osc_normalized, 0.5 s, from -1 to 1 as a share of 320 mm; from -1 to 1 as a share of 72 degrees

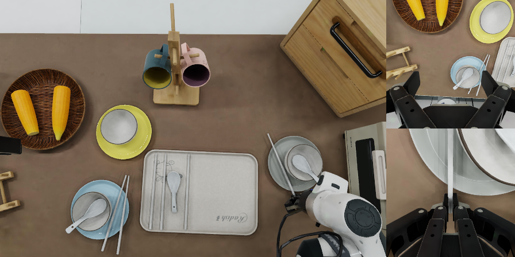R 376 -341 26, 0 -1 -100, 35 -94 1, 8. L 512 389 367, 0 0 -100, 5 -100 0, 88. Camera 473 10 904, 15 -2 -99, -1 -100 2

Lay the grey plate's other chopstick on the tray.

[-0.026, 0.057, 0.089, -0.004, 0.000, 0.000, 1.00, 0.000, 0.000, 0.000, 0.000, 0.000, 0.000, -1.00]
